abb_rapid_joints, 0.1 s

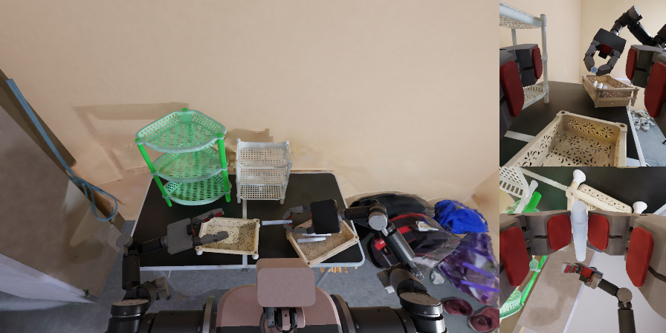R joints -59 67 -118 105 73 -73 -64, 468 -111 172, 18 82 -55, -93 -4 -37, 13. L joints -111 -78 72 -60 -103 98 93, 440 184 228, 25 -95 16, -97 -25 0, 106. Camera -77 74 1200, 67 -1 -75, -2 -100 0
T_ROB_R: MoveAbsJ [-58.6,66.9,-118.5,104.9,72.9,-73.1,-63.8], vmax, fine, tool0;
T_ROB_R: g_MoveTo 12.7;
T_ROB_L: MoveAbsJ [-110.6,-77.7,71.8,-60.3,-103.0,98.1,93.3], vmax, fine, tool0;
T_ROB_L: g_MoveTo 105.7;

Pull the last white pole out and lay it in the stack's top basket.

T_ROB_R: MoveAbsJ [-53.2,60.6,-117.3,104.7,77.8,-81.6,-55.8], vmax, fine, tool0;
T_ROB_R: g_MoveTo 11.9;
T_ROB_L: MoveAbsJ [-111.1,-76.7,71.3,-59.5,-103.7,99.3,93.0], vmax, fine, tool0;
T_ROB_L: g_MoveTo 106.0;
